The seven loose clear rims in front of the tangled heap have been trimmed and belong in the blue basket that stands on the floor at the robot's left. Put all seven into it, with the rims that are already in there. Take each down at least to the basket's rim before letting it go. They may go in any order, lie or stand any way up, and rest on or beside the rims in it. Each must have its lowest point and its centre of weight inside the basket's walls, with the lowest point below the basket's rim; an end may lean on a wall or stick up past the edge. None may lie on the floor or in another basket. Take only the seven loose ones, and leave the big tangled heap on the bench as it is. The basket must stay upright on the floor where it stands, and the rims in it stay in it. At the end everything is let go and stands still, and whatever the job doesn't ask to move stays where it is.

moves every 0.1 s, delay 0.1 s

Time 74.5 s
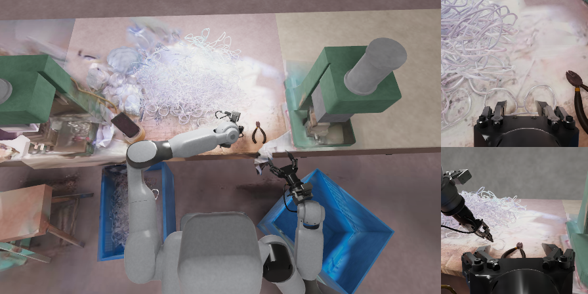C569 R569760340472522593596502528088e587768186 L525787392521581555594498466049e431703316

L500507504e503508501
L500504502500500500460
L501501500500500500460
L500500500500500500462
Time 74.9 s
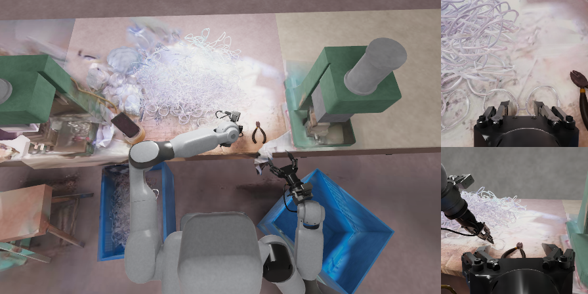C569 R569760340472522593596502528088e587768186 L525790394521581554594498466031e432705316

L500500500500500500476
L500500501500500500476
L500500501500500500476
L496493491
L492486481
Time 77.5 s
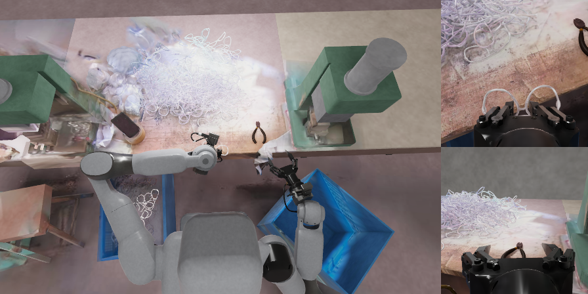C569 R569760340472522593596502528088e587768186 L495773352513587547595503468024e400693304

L473505476497500503490e481489484
L473507476497500503490e483487484
L472507477497500503490
L471509477496499503490
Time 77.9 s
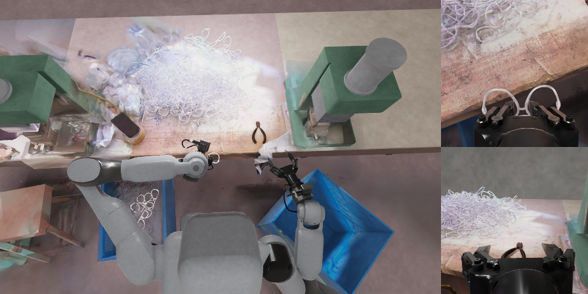C569 R569760340472522593596502528088e587768186 L484776343509590543594506468024e392690298

L472509478497499503490
L472511478497500503490
L472512478497500503490e483493480
L471513480497499503490e484492480
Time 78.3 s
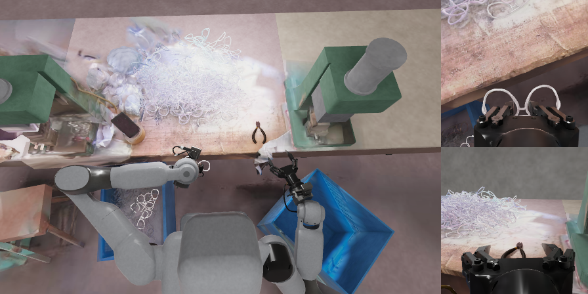C569 R569760340472522593596502528088e587768186 L472780334505592539594508468024e384690291

L471513481497500503490
L472514480496500502490
L473515480496499502490
L473517481497499503490e486499481
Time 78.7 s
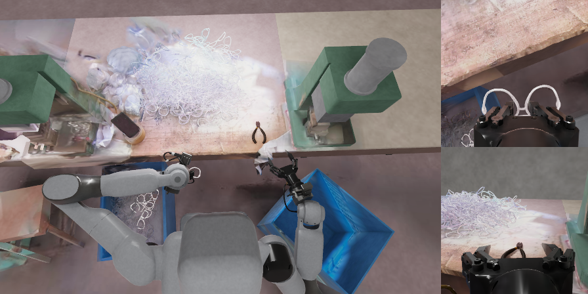C569 R569760340472522593596502528088e587768186 L460785327501594535594510469024e377690283

L473518481497500503490e488497481
L472518482496500503490
L472519483496499503490
L473520483496499502490
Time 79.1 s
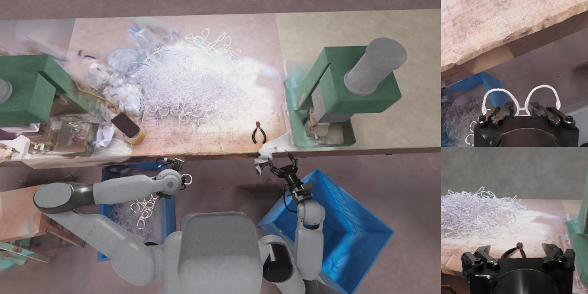C569 R569760340472522593596502528088e587768186 L449792320497595531594514469024e372690275

L474521482496499502490
L474522483496499502490e491502482
L475522482496500502490e492500484
L473522484496499503490
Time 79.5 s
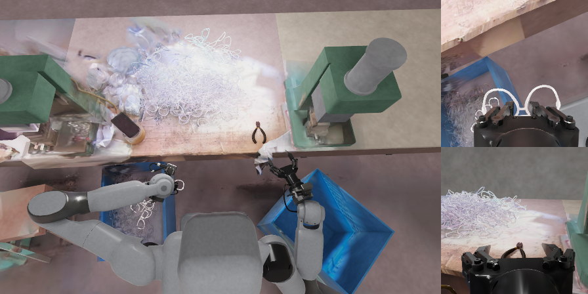C569 R569760340472522593596502528088e587768186 L438800315493596526594515469024e367693268

L474523484496499503490
L474524485496499503490
L475525485496499502490
L475525486496499502490
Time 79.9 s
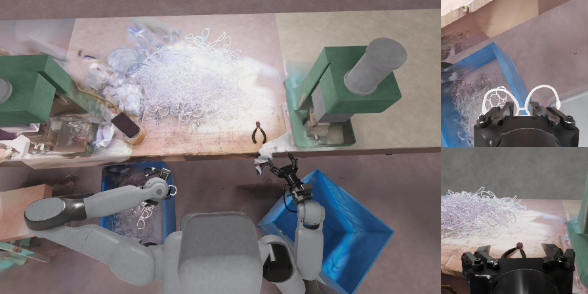C569 R569760340472522593596502528088e587768186 L427809309489597522593518468024e364696262

L475526485496499503490e498500495
L476526486496499503490e500498500
L475526487496499503490
L475526488496499503490
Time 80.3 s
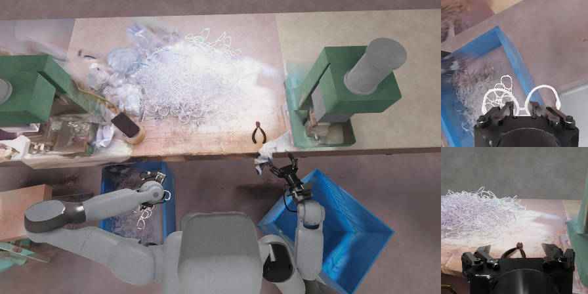C569 R569760340472522593596502528088e587768186 L417819305485597517593520468024e363697259

L476528486496499503490
L477528487496499503490e503500509
L477528487496499503490e505498513
L477528490496499503490
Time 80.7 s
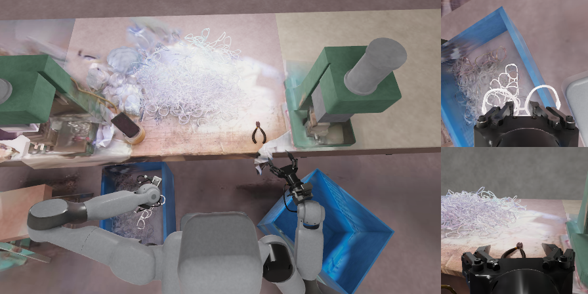C569 R569760340472522593596502528088e587768186 L408831300481597512592522468024e363699260

L478529489496499503490
L478530489496499503490
L479530488496499503490e509505521
L479531489497500503490e511506524
